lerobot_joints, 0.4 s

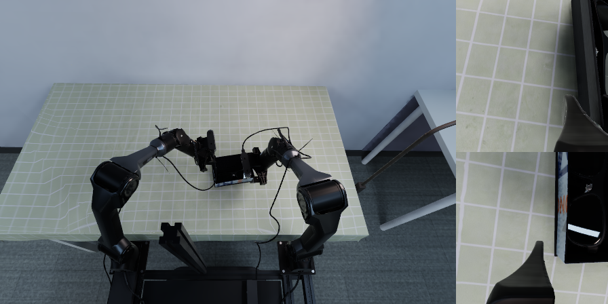R joints 14 94 -57 26 50 -101, 288 -148 75, 3 31 -95, 98 16 9, 68. L joints -27 110 -75 -40 44 79, 342 5 81, 7 -55 -83, -99 -15 1, 22. Camera -122 -40 957, 50 -2 -87, 0 -100 2
{"right_j1.pos": 14.4, "right_j2.pos": 94.3, "right_j3.pos": -56.6, "right_j4.pos": 25.7, "right_j5.pos": 49.9, "right_j6.pos": -101.4, "right_grip.pos": 68, "left_j1.pos": -27.5, "left_j2.pos": 110.5, "left_j3.pos": -75.0, "left_j4.pos": -39.6, "left_j5.pos": 43.9, "left_j6.pos": 79.5, "left_grip.pos": 22}

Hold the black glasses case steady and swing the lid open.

{"right_j1.pos": 23.7, "right_j2.pos": 97.0, "right_j3.pos": -59.4, "right_j4.pos": 19.0, "right_j5.pos": 44.5, "right_j6.pos": -87.8, "right_grip.pos": 54, "left_j1.pos": -26.5, "left_j2.pos": 112.2, "left_j3.pos": -76.6, "left_j4.pos": -39.9, "left_j5.pos": 44.4, "left_j6.pos": 80.4, "left_grip.pos": 28}
